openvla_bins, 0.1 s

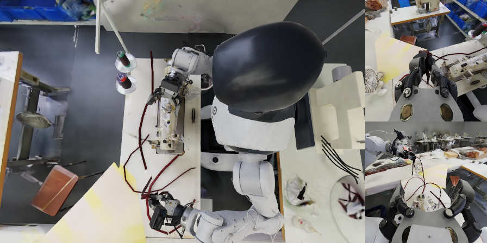R -90 -40 738, -40 91 -12, -92 -40 7, 120. L -122 316 728, -87 -25 42, 34 -93 15, 2. Camera 1202, 0 -18 -98

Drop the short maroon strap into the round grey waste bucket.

119 147 125 127 129 131 255 123 118 111 133 113 134 0
